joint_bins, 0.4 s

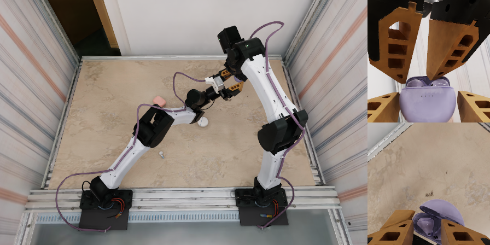R joints 22 110 122 -80 27 59, 421 -221 277, 50 -31 -81, -65 -75 -12, 23. L joints -46 154 111 79 22 -6, 416 -216 244, 25 -80 54, -91 -39 -15, 49. Camera -174 0 939, 49 0 -87, -1 -100 0

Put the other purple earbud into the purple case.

117 117 125 133 93 144 61 138 102 93 112 178 140 17
